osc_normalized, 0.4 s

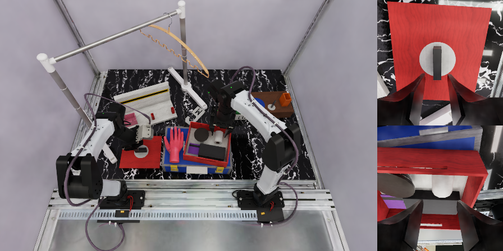R 251 -122 159, 3 1 -100, -15 -99 -1, 49. L 221 249 88, 3 -50 -87, -100 -5 0, 31. Camera -171 12 947, 50 0 -86, 0 -100 0

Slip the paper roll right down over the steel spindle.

[-0.005, 0.000, -0.018, -0.004, -0.003, -0.001, -0.15, 0.000, 0.000, 0.000, 0.000, 0.000, 0.000, 0.26]
